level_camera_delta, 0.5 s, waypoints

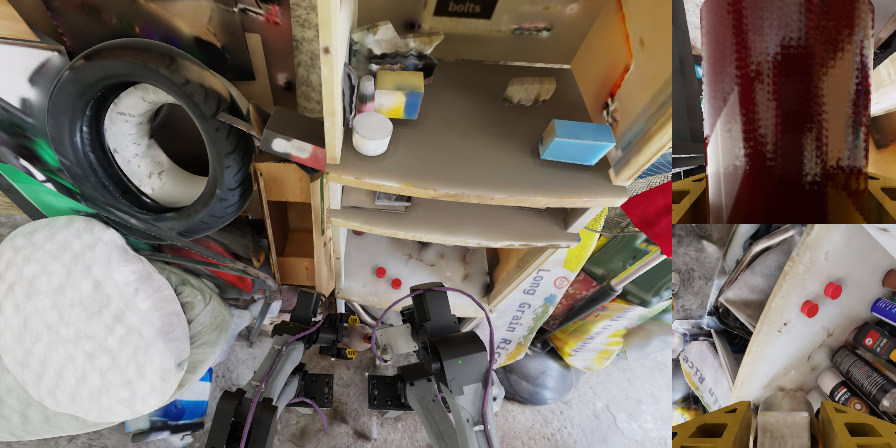R 161 756 229, -3 88 47, -32 -46 83, 30. L 36 936 246, 79 61 8, 9 -25 96, 59. Camera 1482, -1 84 54, 100 1 0

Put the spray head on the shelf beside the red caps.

R574572600513545509470 L504487486487501490460
